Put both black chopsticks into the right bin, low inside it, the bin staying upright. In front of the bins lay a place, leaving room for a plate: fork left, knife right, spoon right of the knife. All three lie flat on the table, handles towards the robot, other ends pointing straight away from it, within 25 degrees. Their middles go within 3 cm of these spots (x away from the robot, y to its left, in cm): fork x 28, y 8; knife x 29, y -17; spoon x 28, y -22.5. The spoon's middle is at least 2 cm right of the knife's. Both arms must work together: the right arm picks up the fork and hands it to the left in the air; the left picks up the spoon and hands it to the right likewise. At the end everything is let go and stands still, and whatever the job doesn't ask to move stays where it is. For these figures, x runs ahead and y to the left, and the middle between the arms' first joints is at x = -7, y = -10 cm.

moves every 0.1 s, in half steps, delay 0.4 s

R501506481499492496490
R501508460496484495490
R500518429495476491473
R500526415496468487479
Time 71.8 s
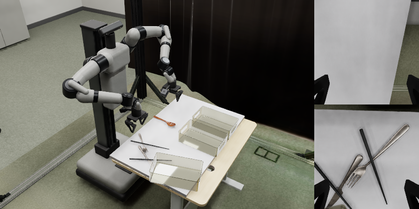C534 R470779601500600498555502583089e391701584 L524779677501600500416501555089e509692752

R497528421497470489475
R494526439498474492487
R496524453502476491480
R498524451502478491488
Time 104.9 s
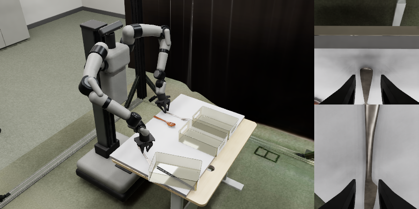C534 R481800573499600500589501545026e413697585 L517807680528594480557500582028e510689744

R501514502 L500480500
R504530505 L500460500
R504538505500502500500 L503442491510502512500
R498542509 L501438489520502525500
R497532505 L503442460522506533500
R499520502 L497456447528508538500
R501512502502502499491 L479484431532510543505
R500508500502502499491 L468498422533512547505
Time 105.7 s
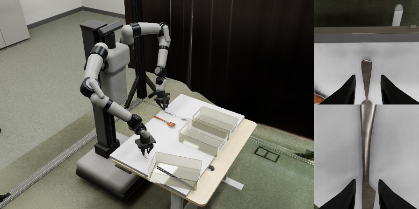C534 R483804573500600499590500544026e415700585 L514801681520597486558500582028e509685744

R498506501500500500477 L468514428532512543500
R499504502500500500483 L466520435530512539500
R499502502500500500490 L469524447521508529500
R499502504500500500490 L475528451513506521500
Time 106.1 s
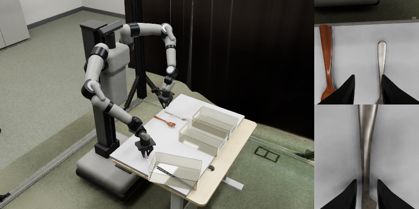C534 R482808573500600500590500544021e416702585 L514793672493600507561499579031e514685732

R492502507500500500490 L478526469506504513500
R482500510 L487524479
R475498514 L490510486
R461498518 L498502488
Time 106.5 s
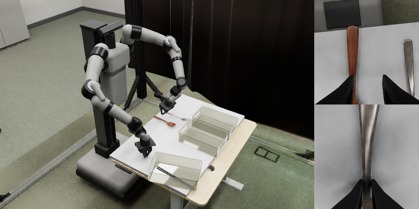C534 R482808572500600500590500544011e416703585 L510797661472592526566499575032e519697712

R456488519 L501498489
R456478521 L499498490
R472466519 L497498490
R485460519 L497498490
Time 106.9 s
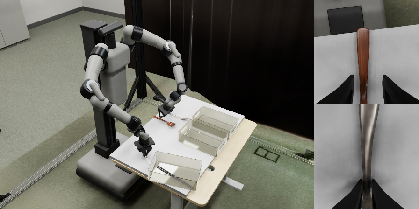C534 R481808575502600500590499544011e414701585 L508801659468590529567500575032e518702707

R493474512 L500498492
R493490506 L501498496
R492500502
R490500503
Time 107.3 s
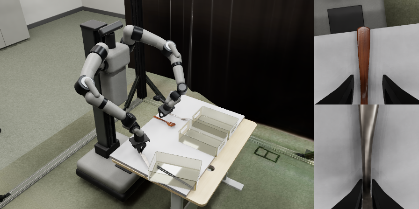C534 R474804579501600500590499544011e408697585 L508801659468590529567500575032e518702707

R490500503
R495500504
hold
hold
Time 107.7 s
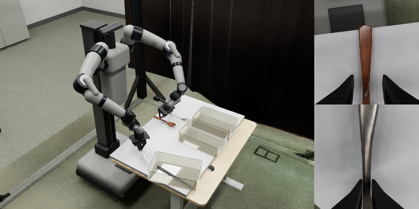C534 R475802579502600500590499544011e407695586 L508801658468591528567500575032e518702706

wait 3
R499492517 L498510499
R496484537 L497520497
R515478571500486500490 L495526497500498500500
R533476590500474500490 L493528496
R557484600500456500490 L495524497
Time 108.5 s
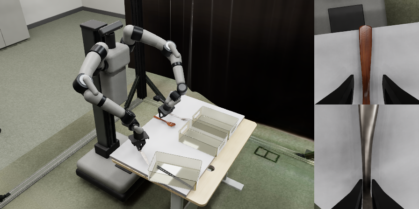C534 R473802580501600500590500544011e406694586 L508801658468591528567500575032e518702706

R574494601499442498490 L497520497
R576504602502438499490 L497514497500500500488
R575508599502440499490 L497510497500500500488
R564530568499466498490e567558507 L497506497500500500473
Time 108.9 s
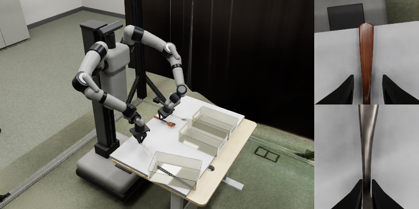C534 R474798591499600500587501550011e406692586 L508804658468591528566500575032e518705705

R546552549499488498490e548566509 L499504498500498500481
R516558526 L499504498500498500488
R504544507 L499504498500500500488
R504524501 L499494498500500500488
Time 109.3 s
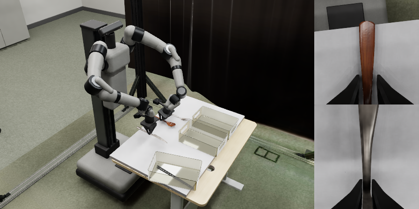C534 R490798613500600500558500581011e421699587 L507807658468590529566500575016e518706705

R505514496 L498484499
R505506503502500499517 L498470501
R504504499500500500517 L501458502
R504504499500500500515 L507474508
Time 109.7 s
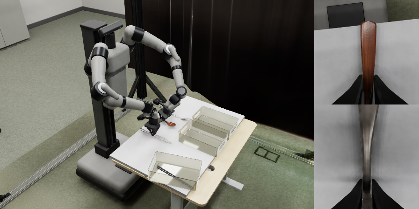C534 R493807618500600500556500583011e427707588 L508807658468591528566500575013e518706705

R504504499 L509490510
R504504499 L503500510
L500500508
L500500508
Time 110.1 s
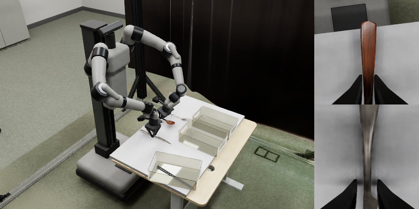C534 R494808617500600499556501583025e427708588 L507802656468591527566501575013e518703705

L500500508
L500500506
hold
hold
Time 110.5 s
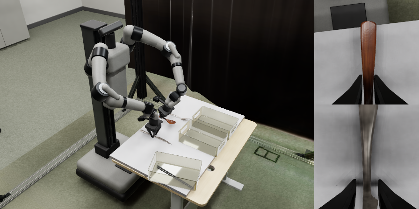C534 R494808617499600499556501583026e428708588 L507801656468591527566501575013e518702705

hold
hold
R500480500 L502492499
R500462500 L502486499
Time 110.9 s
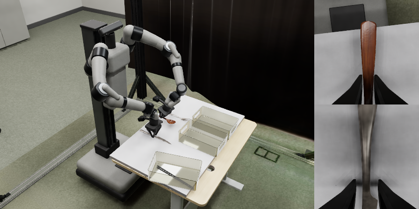C534 R494808617500600499556501583026e428708588 L507801657468591528566500575013e518702706

R496426501495496491506 L501472496
R496398495489492483506 L500462492
R475400493479490473512 L497454470498494501490
R450418494476486468510 L498452451498488499490
R427446501480486468508 L492464425499484498490
R425464499482490468500 L485476406500482500490
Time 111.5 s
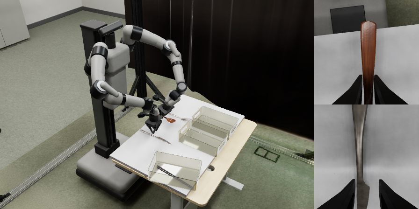C534 R495799619505600499554498584029e424703587 L507797657468590528566500575013e518700706

R435476500486494473500 L472486393498480501490
R448480501489494478500 L465492398498478501490
R470486498494496485500 L455498405499480502490
R483488499497500490500 L451498404499480502490
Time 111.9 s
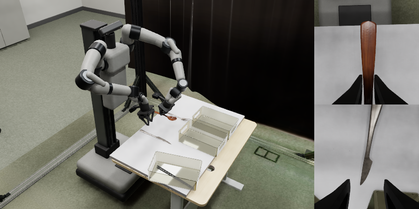C534 R486785619528595486544500590040e408689587 L507790647466590525558499582013e517696703

R492492502 L447498412499488502490
R493494506 L447498420
R499494502e508482506 L458500442
R499496502e510480505 L470500461
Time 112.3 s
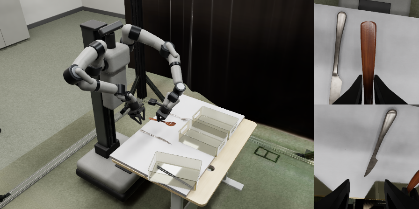C534 R477782619540590481540501591041e396684591 L501788628463591519544499590013e515698693

R504496499 L486502481
R506494498 L497500490
R497502503 L498500492
R496502501 L498500494
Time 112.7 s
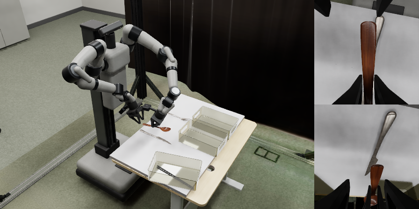C534 R475782620541589481541500591041e394682592 L493788616461590518541500591013e512702685

L496500495
R497502503 L496500493
L496500495
hold
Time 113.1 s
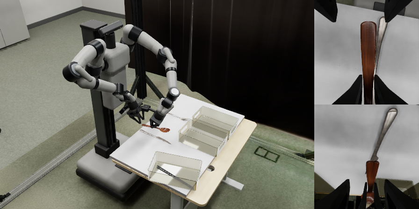C534 R477781619542589481541500591041e395681592 L492788615461590518541499591013e511702684

hold
hold
hold
R506514498
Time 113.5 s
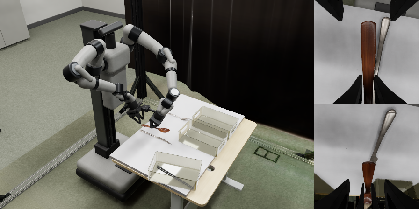C534 R476781620542589481541500591041e395681592 L492788614461590518541500591013e511703684

R513528496
R519540494
R518546497
R518532497
R512518498
R506506500500500500460
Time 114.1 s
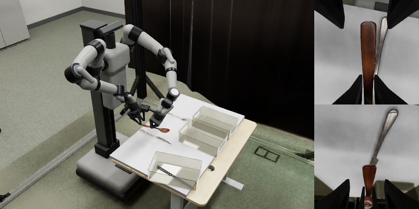C534 R477785619541589481541500591041e398683591 L492788614461590518541500591013e511703684

R505502496498500499460
R503500497498500499473
R501500498499500498484
R503500497499500498484
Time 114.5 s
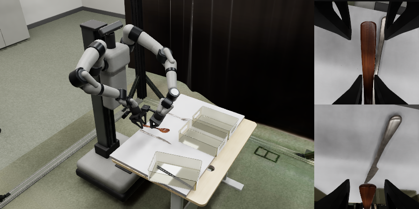C534 R479790619541589482541500591034e402688589 L492788614461590518541500591013e511703684

R503500497499500498484e507494502
hold
R503498497
hold
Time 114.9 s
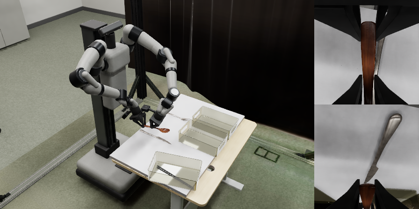C534 R480791619541589481541500591017e403688589 L492788614461590518541500591013e511703684

hold
L498498501500500500522
L498498501500500500522
L500500500500500500519
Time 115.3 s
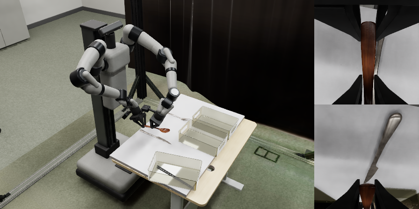C534 R480791619542589481541500591017e403688589 L492788614461591518541500591013e511703684

R501498504
R501500504
hold
hold
L510482497
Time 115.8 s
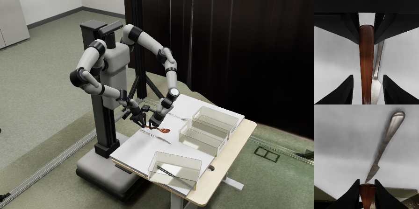C534 R480791618542589481542500591017e404687589 L492788614461590518541500591033e511703684

L517464495
R493510498502504501490 L534442515
R484518494505510503490 L552432543
R473542485509518503490 L562458584497498489500
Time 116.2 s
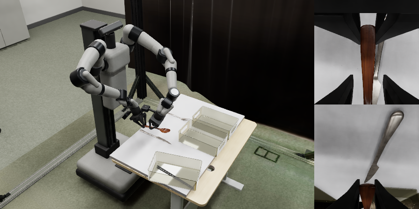C534 R480791618542589481541500591017e404687589 L492788614461590518541500591034e512702684

R461564482512524505490 L558484604492498479500
R464570484510520505490 L551500616491500476500
R475560493507514504490 L555500613491498476500
R487540498505506503490 L554494603491496478500
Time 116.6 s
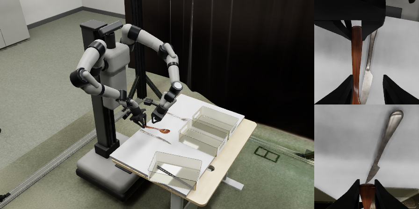C534 R481791618542589481543499590017e404688589 L496779616460590518542501591034e513697687

R492528502 L549496596492496479500
R497516503 L537496568494498485500
R498512499 L524496545495498491500
R500508500498500501517 L511496517
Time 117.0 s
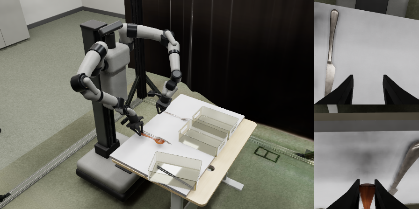C534 R474804615537591482556494583017e404695588 L506777640475596511542500591034e515683708

R499506498498500501517 L502498506
R499502498498500501515 L505500503
R497502497 L505500503
R497502497 L503502503
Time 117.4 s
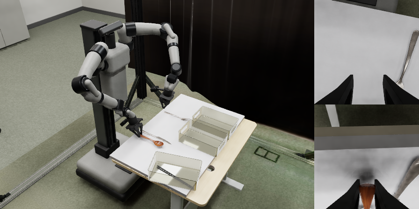C534 R474807615536592483556493583017e405697587 L512777652483598507541500591034e514677720

R497502497
hold
hold
hold
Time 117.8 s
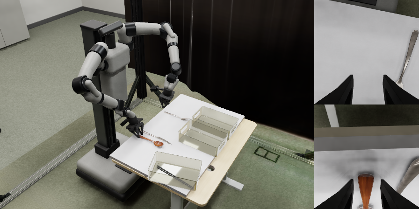C534 R474807616537592483556493583032e405697587 L512776652483598507541500591034e513677720

R499478498
R499454498
R492408488
R480378468
R465388437
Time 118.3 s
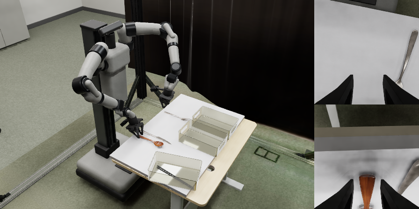C534 R474807615536591482556494583032e404696588 L512777652484598507541500591034e513677720

R452414423
R456448436
R472468460
R488486487
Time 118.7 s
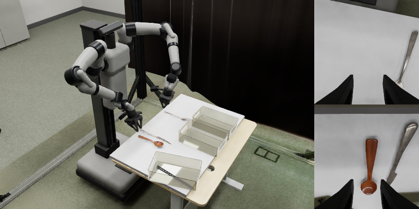C534 R472790612537591483555494583032e395684591 L512777652484598507541500591034e513677720

R495496497
hold
hold
hold
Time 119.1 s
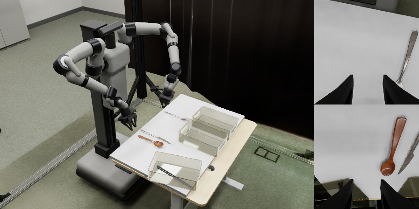C534 R465780601537591482556494583032e383675599 L512777652484598507541500591034e513677720

hold
hold
hold
hold
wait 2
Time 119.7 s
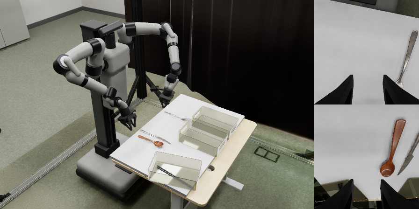C534 R464780601537591482555494583032e382675599 L512777652484598507541500591034e513677720

hold
hold
hold
hold
